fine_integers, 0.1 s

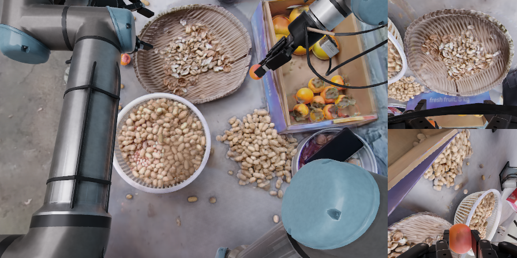R 578 -219 201, -37 63 -68, -59 40 70, 33. L 693 57 237, -11 -72 -69, 99 -14 0, 82. Camera 354 39 884, 13 -9 -99, -13 -99 7
57808,-21869,20141,11491,-25549,-12121,3318,69256,5708,23741,18817,16299,-8153,8173

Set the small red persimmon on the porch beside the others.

62989,-13892,20438,4768,-27291,-14781,0,67386,-2563,23871,18520,15499,-8976,8227
